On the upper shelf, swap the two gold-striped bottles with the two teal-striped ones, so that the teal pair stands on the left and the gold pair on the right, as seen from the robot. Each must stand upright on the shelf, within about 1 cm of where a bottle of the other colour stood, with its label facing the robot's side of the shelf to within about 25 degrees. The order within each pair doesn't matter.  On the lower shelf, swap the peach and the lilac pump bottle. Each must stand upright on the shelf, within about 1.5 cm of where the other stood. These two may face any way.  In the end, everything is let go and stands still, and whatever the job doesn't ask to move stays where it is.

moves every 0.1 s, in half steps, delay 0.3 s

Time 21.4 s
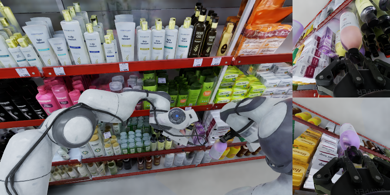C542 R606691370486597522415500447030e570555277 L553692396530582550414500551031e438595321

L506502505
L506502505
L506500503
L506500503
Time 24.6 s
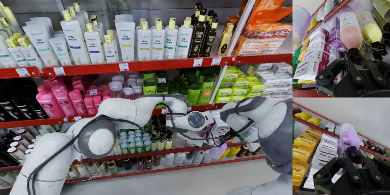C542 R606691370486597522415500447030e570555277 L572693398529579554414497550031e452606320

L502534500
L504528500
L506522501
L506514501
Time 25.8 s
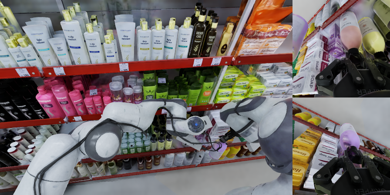C542 R606691370486597522415500447030e570555277 L572702397526580554414495550031e455610320

L504504500503500494490
L504504500503500494490
L502504498
L500504498
L498504498
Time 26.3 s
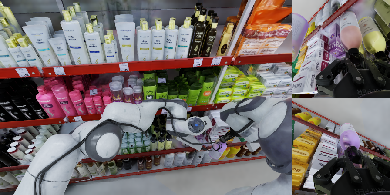C542 R606691370486597522415500447030e570555277 L572702397527580554414495550031e455610320

L498504498
L498504496
L498504496
L498504496
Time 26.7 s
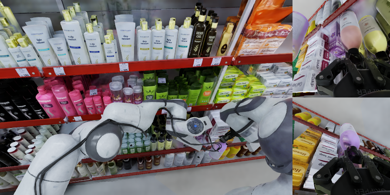C542 R606691370486597522415500447030e570555277 L573702397528579555413496550031e455611320

L498504496
L498504496
L498504496
L498504496
L498504496
L498504496
L498504496
L496504498
L496504498
L496504498
L496504498
L496504498498500500517
L496504498498500500518
L498504498498500500518
L498502498500500502512
L500494504
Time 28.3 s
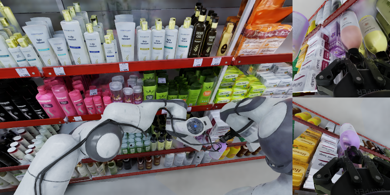C542 R606691370486597522415500447030e570555277 L573702397528579555414496550033e455611320

L499488508
L496478502
L492468495
L484444480
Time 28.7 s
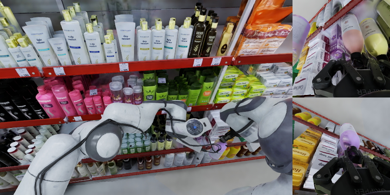C542 R606691370486597522415500447030e570555277 L572704396528579554414497550048e455610321

L473426463
L466420455
L456412454502496500500
L448408455
L442408457502494502500
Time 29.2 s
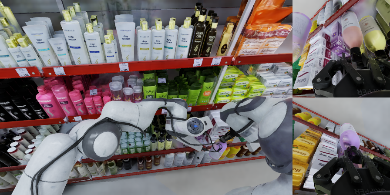C542 R606691370486597522415500447030e570555277 L572698395529578555414497551048e454606320

L449426463502494502500
L447426469502492502500
L446424473504492500500
L444416475504492498500
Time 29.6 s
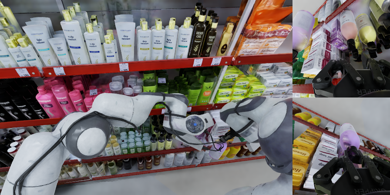C542 R606691370486597522415500447030e570555277 L568686391530577557413497550048e449595316

L440408479506490499500
L438404478506490499500
L438406478506490499500
L438406478506490499490
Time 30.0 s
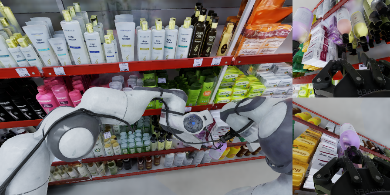C542 R606691370486597522415500447030e570555277 L563675388529574561412496547048e444585311

L438406478506488499490
L440408479506488499490
L442406479508488499500
L442404479508490499500
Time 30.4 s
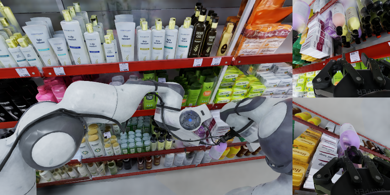C542 R606691370486597522415500447030e570555277 L556662387528571565410496544043e439575303

L441406481508490497500
R488500501 L441404481508490497500
R478500500 L439404483508490497500
R470500499 L441406483508490499500
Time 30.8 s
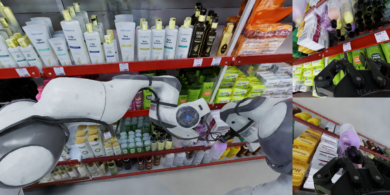C542 R606691370486597522415500447030e570555277 L549649386526568569408495540038e435567294

R444502499 L441404481508490499500
R422504495502500500490 L441402481510490501500
R408504492 L443404483510492501500
R400502491510500499490 L443404485510492501500
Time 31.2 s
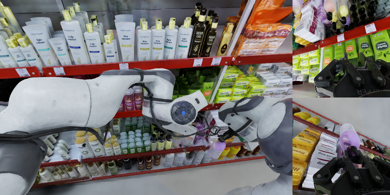C542 R604691371486597521415499447030e569555278 L543636385525564573406496535038e432561283

R398496491512500501490 L445406487510492499500
R397492489514500501490 L445406491510492499500
R423488487512498501490 L455428492508494501500
R423488487512498501490 L454428496508494501500
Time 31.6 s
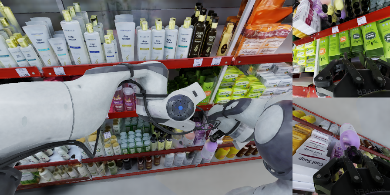C542 R591693372487597519415499448030e568555277 L536623384522560577405496531038e430557271

R421488489512500501490 L454426498506494499500
R411490490512500501490 L452416502506494499500
R427490489510500501490 L458430500506496499500
R423492489510498501490 L456424500508496499500
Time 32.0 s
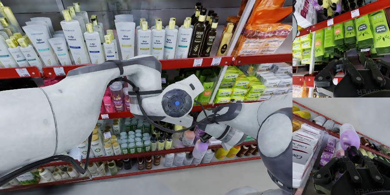C542 R578693372487597521415500447030e567554275 L531613383520557580404496527038e429555262

R416492492510498501490 L456420498508494499500
R408492496512498501490 L452412500508494499500
R415492508512500501490 L450402502510494499500
R430492520510500503490 L448398501510494497500
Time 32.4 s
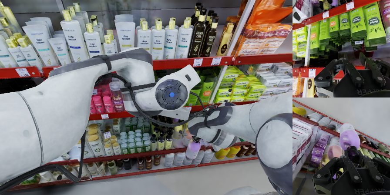C542 R568694372487597522415500448030e566554274 L525604385518554582403497524038e428554256

R447494529508500503490 L450400500508494497500
R470496547508500501490 L452398498508494497500
R488500565506502499490 L456398498508494497500
R503506577504502496490 L458398498508494497500
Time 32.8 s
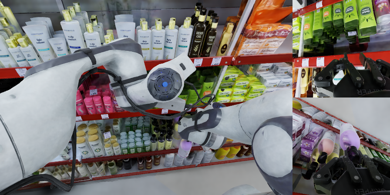C542 R555693374486596524415501447030e564554276 L518592387516549586402497520038e428554250

R513510579505498494490 L460398500508494497500
R517512580503498492490 L458398502506494499500
R515514576501496492490 L458400502506494499500
R515512560501496494490 L456400502504492498500
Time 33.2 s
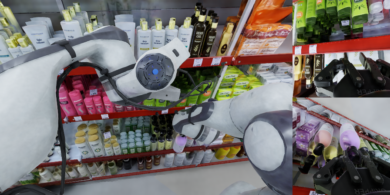C542 R550692382484595526414500449030e561554280 L511579388513544589401498516038e426554244

R514510547500496496490 L456400502504492498500
R515508535 L456402500504492498500
R514506521 L456402500504494496500
R513504511 L456402500504494496500
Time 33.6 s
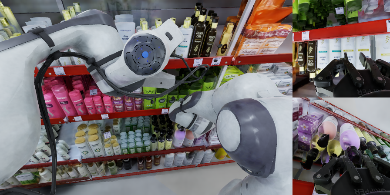C542 R550692392485595527414501449030e555555289 L505566390511539591401499512038e426555242

R512502503 L462414499504494498500
R512502501 L468428497
R512502499 L476440496500496500500
R512502499 L484458495
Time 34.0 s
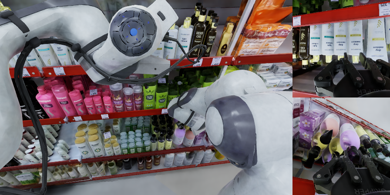C542 R551693395486595526414501449030e551556293 L498553391508534594400501509038e425555240

R510502499 L490472495
R506512499 L495482493
R502520500 L495486493
R500532500 L495488493
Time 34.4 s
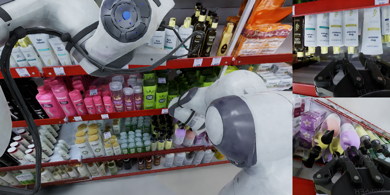C542 R552693395485595527415502448030e551556293 L495546392507532595400501507038e424555240

R500536502 L497488494
R498536504 L497488494
R499534506 L499490494
R503528506 L500496496
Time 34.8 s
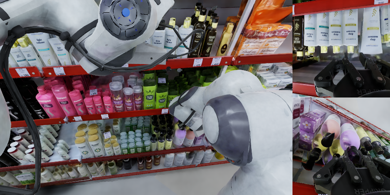C542 R552695394484595527415501447030e550557295 L494545392506532594400501506038e424555240

R507518507
R510514505
R510514501
R508514499
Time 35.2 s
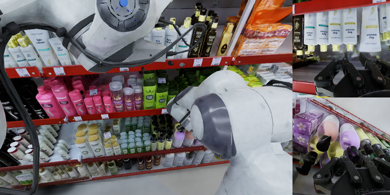C542 R551700394484595526415501447030e546559299 L494543391506533594400501506038e424555240

R508512497
R508508499
R510504501
R508502503
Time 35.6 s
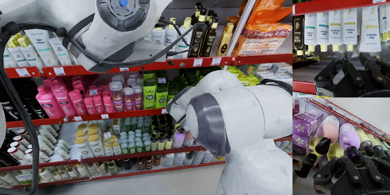C542 R551702394484595526415501447030e544559301 L494543391506534594400501506038e424555240

R508502503
R508502503
R506502501
R504502498
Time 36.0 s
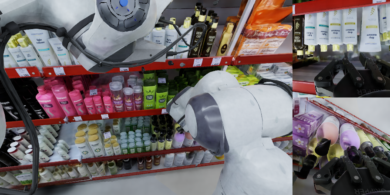C542 R551703394485595526415501447030e544560301 L494543391506534594400501506038e424555240

hold
hold
hold
hold
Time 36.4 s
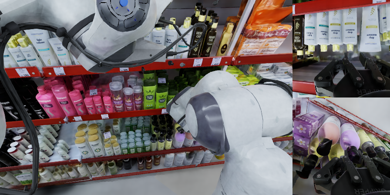C542 R552703394486595527415502447030e544560302 L494544391506534594400501506038e424555240

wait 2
R500502498500500498518 L501498506
R500502498500500498518 L501496514
R500500498500500500518 L502502542
R498502496498500500511 L504508569
R497502494 L508516595
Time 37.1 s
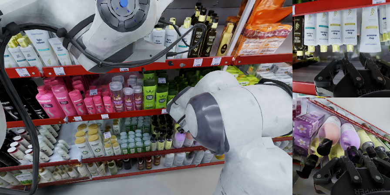C542 R552703394486595527415503447034e544560302 L494544391506534594400501506038e424555241

R497502494 L512516612
R497502494 L515506600506502499500
R499490492 L517498584506502497500
R499480488 L516490566508500497500
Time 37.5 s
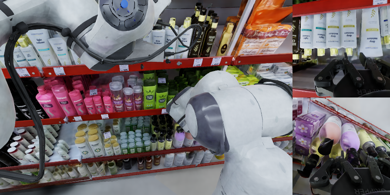C542 R553703394487595528415503448048e544560302 L493548397506536593400501506038e424554245

R504450480 L514480543508500499500
R504422472 L511482529508498499500
R499414468503502508500 L508482521508498499500
R489398463507504513500 L505482516508498499500
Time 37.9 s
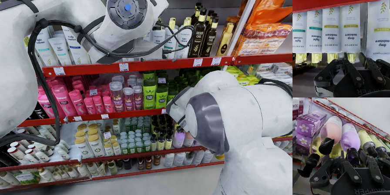C542 R553702395488596527416504447048e545559301 L494551408507537593400501507038e425554255

R484392458511504515500 L503482514506498499500
R484386458511506515500 L503482514506498499500
R487408463509506515500 L503484514506498499500
R487406469511506513500 L503488512
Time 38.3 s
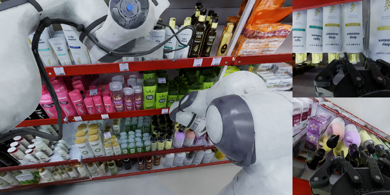C542 R555693394491596527415507447048e553556291 L495551409507536593400501507038e425554257

R486404473513508511500 L503494508
R484400474513510509500 L502498502
R484394474515510509500 L502500500500500500462
R486390473517510510500 L500500496500500500462
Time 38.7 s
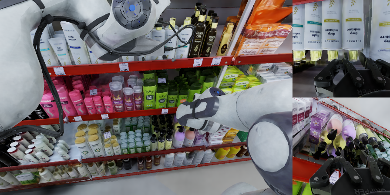C542 R554678391487593534414506450048e564554275 L495549411506534594400501506038e426554258

R490394473515510507500 L500500496500500500463
R491394471515512507490 L498500496500500500478
R491394471515512507490 L498500496500500500479
R493400471515512507491 L498500496500500500479
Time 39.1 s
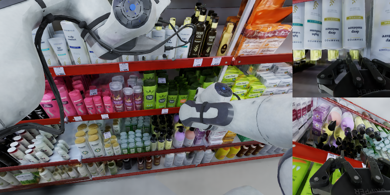C542 R552666391485590541412506454048e567555263 L495549411506534594400501506022e426554259

R495398471516512505500 L498486498
R495398471518512506500 L498472498
R497402472516512505500 L496462500
R495390471518514506500 L494440501
